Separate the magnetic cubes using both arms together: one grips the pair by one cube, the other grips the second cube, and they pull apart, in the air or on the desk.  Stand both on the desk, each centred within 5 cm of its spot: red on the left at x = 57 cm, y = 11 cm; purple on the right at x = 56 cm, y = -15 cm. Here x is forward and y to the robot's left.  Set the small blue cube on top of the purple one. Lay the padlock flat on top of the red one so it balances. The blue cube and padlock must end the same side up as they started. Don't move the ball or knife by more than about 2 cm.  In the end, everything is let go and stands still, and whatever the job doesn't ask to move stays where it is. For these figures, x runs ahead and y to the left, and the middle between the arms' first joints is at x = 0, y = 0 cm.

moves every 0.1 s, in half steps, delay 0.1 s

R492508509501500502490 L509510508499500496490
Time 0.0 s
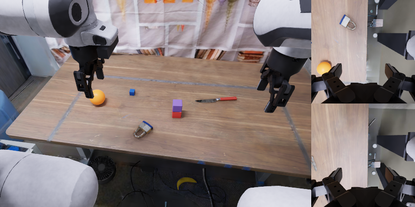C545 R575598352498600499485499401085e558514235 L452600369500600499485499401085e433515252

R485514519501500504490 L519520513500500492490
R470528538502498506493 L537540527497498484493
R453544553501498510500 L553558537495498476500
R432562574500496513500 L573584549492498467500
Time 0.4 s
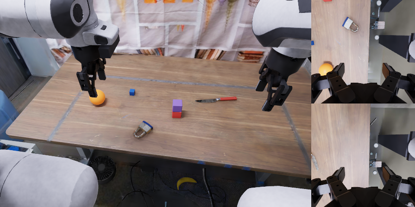C545 R574599354497600501485500401075e559513237 L455601371504600501486501401075e433514255

R420576590498496515500 L584602559493498461500
R410586606497496518500 L595618568491498455500
R405592616497496520500 L601626574490498453500
R401596625496496522500 L603630580490498453500
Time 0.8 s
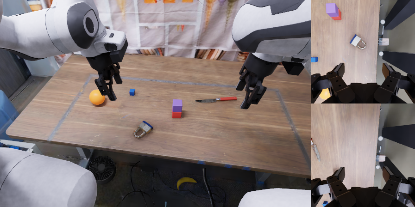C545 R564608365490599503487501401075e561509250 L468613380525597500488503401075e433509270

R400600627496494522500 L603632587491498455500
R402600629498494521500 L602630591491498457500
R404598628497492520500 L602628597492498459500
R410592620499492519500 L595624595493500461500
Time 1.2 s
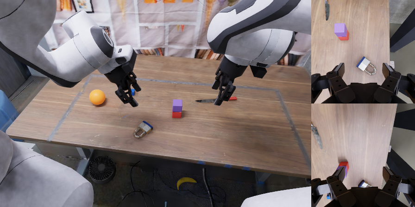C545 R550620382480598503489500401075e563506273 L484630389550586497492502400075e438507296

R417588614499492519500 L588620595496500464500
R426578603501494516500 L579608583496502466500
R433572593500494515500 L573596577497502468500
R442560580501496512500 L563580565496502472500
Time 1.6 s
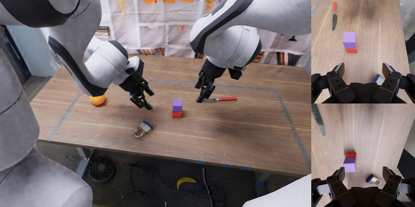C545 R539632396472596502491499400075e561509293 L497645400566575496494500400075e449513320

R448552570501496512500 L556566556497500476500
R456542557501496510500 L543552546498500480500
R464534546502496508500 L535540535499500482500
R474526533502498506500 L522526525500500487500
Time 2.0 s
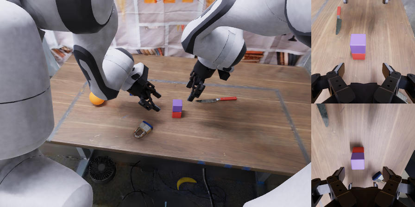C545 R533638404468595501493499400075e559513304 L504654406573568495494499400075e455520333

R482518522 L513516517501502489500
R486514515 L510508512500502494500
R488510510 L507504508500502494500
R488510510 L506504507
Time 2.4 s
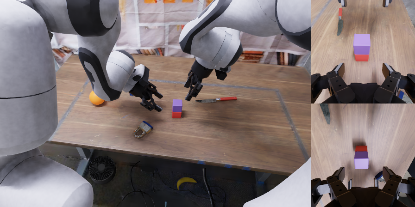C545 R531639407467594501493499400075e559515307 L506656408575566495494499400075e456523336

R488510508 L505506503
R488510508 L505508503
R488510508 L505508503
R488510508 L505508503
R488512508 L505508503
R490512507 L505506503
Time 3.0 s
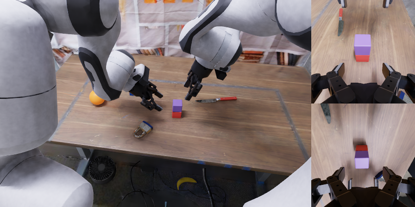C545 R531639407467594502493499400075e559515308 L506656409575566495494499400075e456523336

R493510504 L503506503
R497506503 L503506503
R497504503 L502504501
R497502503
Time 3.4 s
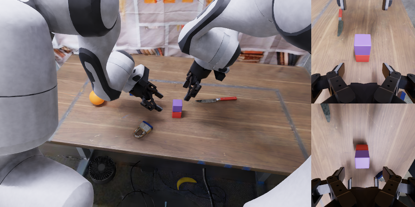C545 R530640407466594501493499400075e559515309 L506656409576565495494499400075e456524337

R497502503
R497502503
R499504502
R499504502
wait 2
